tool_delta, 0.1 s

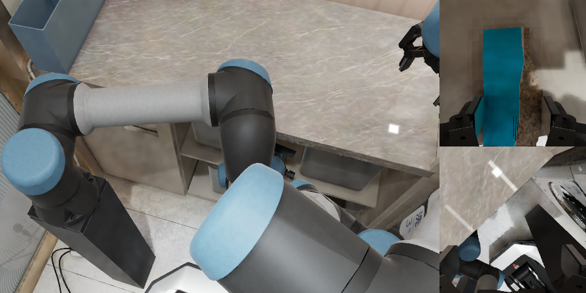R 377 633 456, 0 100 -2, 50 -2 -86, 85. L 199 1328 595, 19 89 41, 91 0 -42, 48. Camera 947, 0 89 46, 100 0 0

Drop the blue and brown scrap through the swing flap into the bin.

L499499496501500499460
